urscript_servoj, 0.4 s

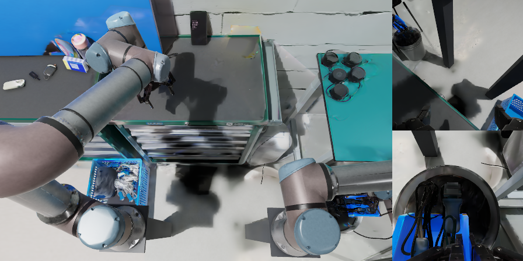R joints 5 -10 89 -155 -89 6, 182 -805 -421, 0 25 -97, 100 -1 -1, 10. L joints 70 -80 105 -100 -113 -54, 443 168 160, -37 -28 -89, -62 79 0, 87. Camera -4 -5 954, 38 5 -92, 2 -100 -5
servoj([0.0882, -0.1691, 1.5560, -2.6972, -1.5462, 0.1074]) # right
rq_move(225) # right
servoj([1.2212, -1.3876, 1.8380, -1.7455, -1.9760, -0.9482]) # left
rq_move(1) # left

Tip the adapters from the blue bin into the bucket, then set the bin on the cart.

servoj([0.0871, -0.1104, 1.4749, -2.6769, -1.5454, 0.1115]) # right
rq_move(255) # right
rq_move(0) # left
